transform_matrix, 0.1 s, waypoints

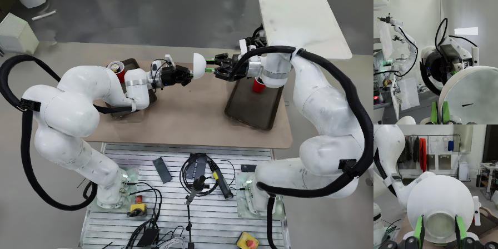R 420 -65 374, 0 100 -3, 100 0 0, 42. L 419 -16 316, 0 -96 27, 0 27 96, 4. Camera -208 14 1062, 44 0 -90, 4 -100 2
right matrix: -0.002 1.000 -0.003 0.420 0.032 0.003 0.999 -0.065 0.999 0.001 -0.032 0.374; gripper: 0.042
left matrix: 1.000 0.003 0.002 0.419 0.001 0.274 -0.962 -0.016 -0.004 0.962 0.274 0.316; gripper: 0.004

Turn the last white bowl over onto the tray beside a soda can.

right matrix: -0.006 1.000 -0.002 0.420 0.071 0.003 0.997 -0.067 0.997 0.006 -0.071 0.376; gripper: 0.001
left matrix: 1.000 -0.001 0.001 0.419 0.001 0.311 -0.951 -0.021 0.001 0.951 0.311 0.315; gripper: 0.000
